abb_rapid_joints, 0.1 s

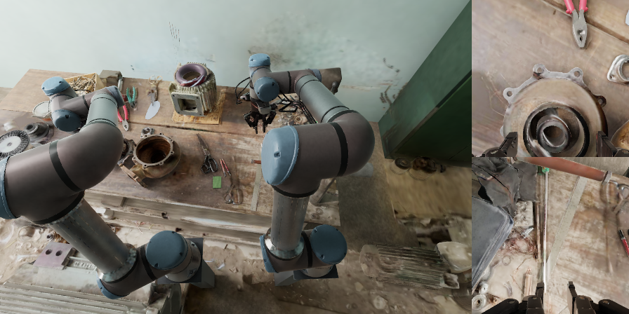R joints 95 -73 95 -97 -91 -4, 501 -81 143, -25 -4 -97, -16 99 0, 28. L joints 114 -70 95 -112 -93 190, 484 605 131, -2 -6 -100, 26 -96 5, 88. Camera -160 26 1009, 52 0 -85, -3 -100 -2
T_ROB_R: MoveAbsJ [94.8,-73.4,95.2,-96.6,-91.1,-3.6], vmax, fine, tool0;
T_ROB_R: g_MoveTo 28.3;
T_ROB_L: MoveAbsJ [114.5,-70.1,94.9,-112.5,-93.0,190.2], vmax, fine, tool0;
T_ROB_L: g_MoveTo 87.6;

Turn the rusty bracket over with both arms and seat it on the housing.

T_ROB_R: g_MoveTo 28.4;
T_ROB_L: MoveAbsJ [114.4,-69.7,95.5,-113.5,-93.0,190.1], vmax, fine, tool0;
T_ROB_L: g_MoveTo 87.4;
